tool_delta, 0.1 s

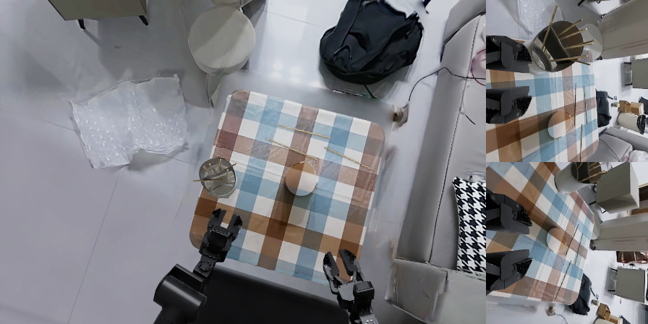R 292 1312 -73, -19 59 79, 98 4 20, 26. L -35 1330 44, 27 68 68, 93 1 -37, 22. Camera 1520, 1 99 16, 100 -1 0

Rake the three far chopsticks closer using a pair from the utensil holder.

R519478510508499495498 L516491505502496499499
